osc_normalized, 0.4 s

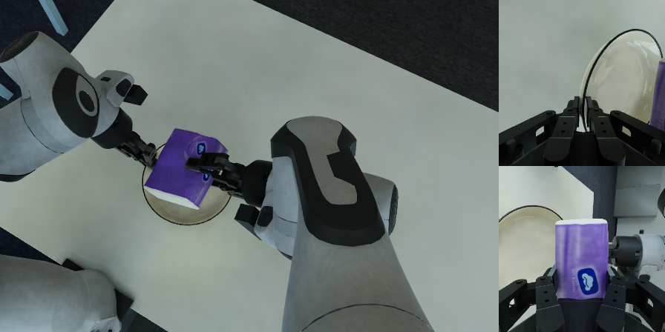R 314 132 218, -13 87 -47, -6 47 88, 48. L 304 263 114, 2 -44 -90, 5 -90 44, 8. Camera 145 -58 924, 29 17 -94, 50 -87 0

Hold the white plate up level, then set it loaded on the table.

[0.004, -0.003, -0.002, 0.006, 0.002, -0.005, 0.79, 0.000, 0.000, 0.000, 0.000, 0.000, 0.000, 1.00]
